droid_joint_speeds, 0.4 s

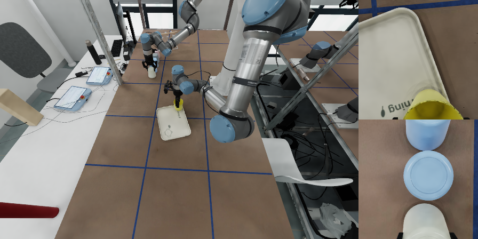R joints 47 -28 46 -75 120 142, 698 -124 69, 0 0 -100, -100 0 0, 64. L joints -37 -106 -105 -99 -114 -59, 416 301 72, 0 0 -100, -7 -100 0, 87. Camera 377 1052 914, 3 -58 -82, -100 -4 -1

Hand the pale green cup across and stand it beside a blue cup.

[0.00, 0.01, -0.03, 0.02, 0.00, 0.02, 0.00, 0.01, -0.01, 0.03, -0.02, 0.00, -0.01, 0.46]
